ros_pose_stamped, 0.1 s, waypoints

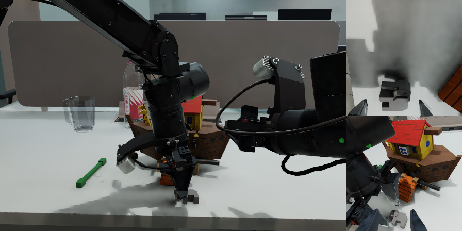R 246 -103 154, 80 54 -25, 49 -83 -26, 29. L 296 -11 36, 3 -17 -99, 99 16 0, 49. Camera -223 -18 306, 96 4 -26, 4 -100 0
right_pose: {position: {x: 0.2462, y: -0.1026, z: 0.1536}, orientation: {x: -0.780, y: -0.130, z: -0.556, w: 0.256}}
right_gripper: {position: 0.0294}
left_pose: {position: {x: 0.2958, y: -0.0110, z: 0.0361}, orientation: {x: 0.645, y: 0.760, z: -0.055, w: 0.066}}
left_gripper: {position: 0.0490}

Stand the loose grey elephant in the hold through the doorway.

right_pose: {position: {x: 0.2458, y: -0.1020, z: 0.1537}, orientation: {x: -0.778, y: -0.133, z: -0.557, w: 0.256}}
right_gripper: {position: 0.0304}
left_pose: {position: {x: 0.2969, y: -0.0138, z: 0.0312}, orientation: {x: 0.649, y: 0.755, z: -0.057, w: 0.069}}
left_gripper: {position: 0.0482}
